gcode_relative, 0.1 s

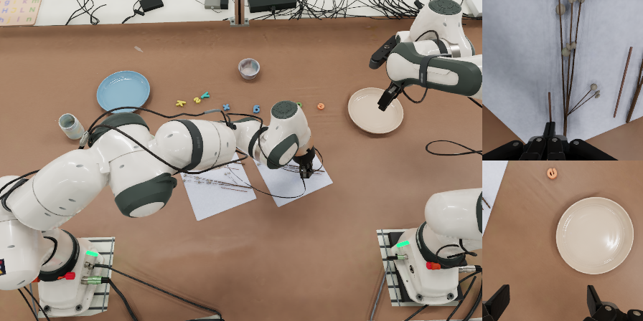R 409 -446 224, 0 0 -100, 70 -71 0, 88. L 269 -217 30, -8 -32 -95, 98 -17 -2, 1. Camera -238 22 1154, 44 -1 -90, -3 -100 -1

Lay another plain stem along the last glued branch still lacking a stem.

T1 G91 G1 X0.0 Y0.0 Z0.0 A0.0 B0.0 C0.0 S88.3
T2 G91 G1 X-0.2 Y0.8 Z0.1 A0.1 B-0.2 C-0.1 S16.1
